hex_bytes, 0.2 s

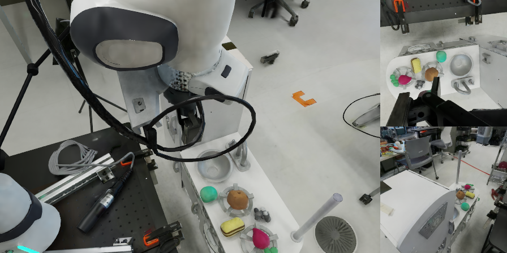R -22 425 355, -10 97 22, -32 -24 91, 89. Camera 1029, 0 78 62, 100 0 0

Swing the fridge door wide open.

6C89478A98E988C88C000
